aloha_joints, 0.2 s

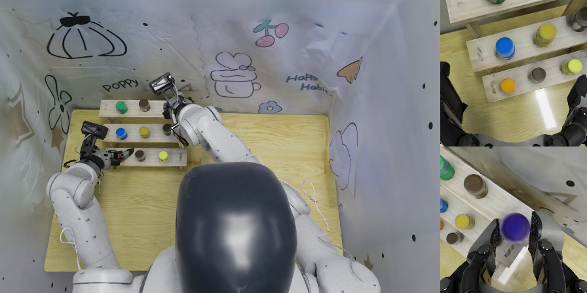R joints -33 -102 46 -68 -69 14 62, 572 156 254, 63 43 -65, 57 -82 0, 34. L joints 84 -84 -116 -116 61 -35 -69, 454 341 205, 77 -23 -60, -29 -96 -1, 121. Camera 28 10 1288, 36 -1 -93, -1 -100 0
[1.457, -1.465, -2.023, -2.032, 1.070, -0.606, -1.206, 1.00, -0.571, -1.782, 0.802, -1.182, -1.213, 0.238, 1.079, 0.29]

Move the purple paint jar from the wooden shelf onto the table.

[1.453, -1.470, -2.014, -2.035, 1.085, -0.592, -1.207, 0.67, -0.587, -1.758, 0.804, -1.209, -1.207, 0.231, 1.080, 0.18]
